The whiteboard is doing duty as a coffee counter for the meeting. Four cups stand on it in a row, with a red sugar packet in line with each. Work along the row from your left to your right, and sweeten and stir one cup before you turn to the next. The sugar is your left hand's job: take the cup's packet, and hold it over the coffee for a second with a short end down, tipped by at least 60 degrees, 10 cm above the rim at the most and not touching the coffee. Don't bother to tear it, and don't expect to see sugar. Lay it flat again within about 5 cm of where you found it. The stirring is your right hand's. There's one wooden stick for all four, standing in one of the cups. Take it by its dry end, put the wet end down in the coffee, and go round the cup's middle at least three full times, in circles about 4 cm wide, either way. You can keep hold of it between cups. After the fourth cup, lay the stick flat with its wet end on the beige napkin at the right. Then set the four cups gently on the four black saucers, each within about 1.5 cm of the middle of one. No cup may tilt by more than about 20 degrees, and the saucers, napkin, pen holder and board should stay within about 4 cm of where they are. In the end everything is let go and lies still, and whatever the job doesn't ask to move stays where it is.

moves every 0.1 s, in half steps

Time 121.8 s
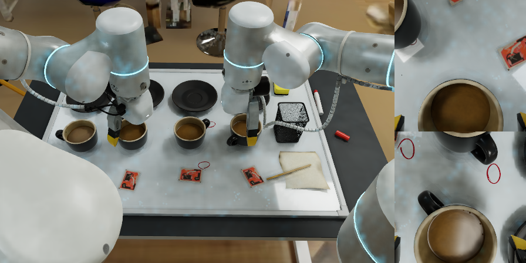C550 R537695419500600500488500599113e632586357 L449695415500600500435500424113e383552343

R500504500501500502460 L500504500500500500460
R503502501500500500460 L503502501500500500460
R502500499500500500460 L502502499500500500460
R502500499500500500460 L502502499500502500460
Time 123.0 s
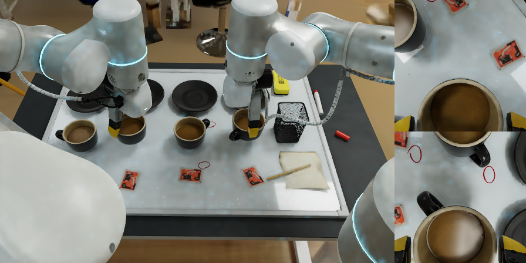C550 R538688419501600500488500599097e633583355 L449688415500600499434499425097e382548339

R493462503 L504464503
R494474505 L504476503
R494486505 L502488504
R495494503
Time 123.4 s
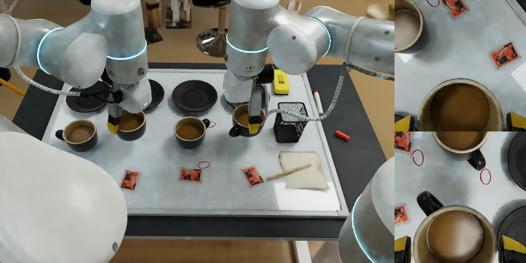C550 R538685419500600500488500599097e633581354 L449684415500600500434500425097e382546337

R496494500
R496494500
R496496502
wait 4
L499502512e506500508
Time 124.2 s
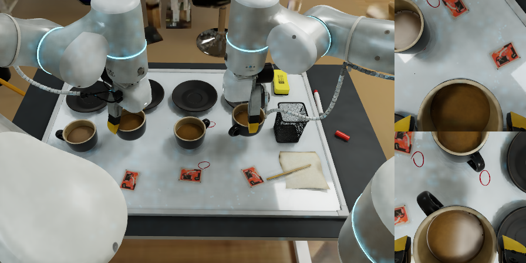C550 R537684419500600500488500599097e633581354 L449684415500600500434500425097e383546338

L494504549498498501490e522500532
L491508597e544504561
L490510638e563508583
L497510658e578514596
